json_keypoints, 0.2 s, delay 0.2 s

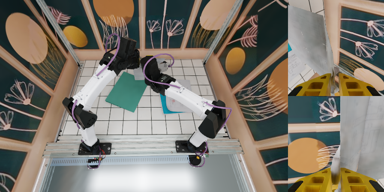R 422 -42 346, 98 -2 -21, -21 -4 -98, 8. L 441 25 340, 76 -32 -57, 60 0 80, 9. Camera -106 -2 845, 50 -1 -87, -2 -100 0
{"right": {"points": [304.2, -40.1, 370.7, 424.6, -41.8, 359.9, 418.8, -42.9, 332.3]}, "left": {"points": [350.2, 63.9, 408.1, 449.7, 25.3, 351.3, 432.6, 25.4, 328.5]}}

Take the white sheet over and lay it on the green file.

{"right": {"points": [302.5, -42.1, 374.1, 422.0, -43.7, 359.9, 418.0, -44.3, 340.3]}, "left": {"points": [354.9, 65.3, 401.7, 451.9, 28.2, 340.7, 439.9, 28.5, 324.7]}}
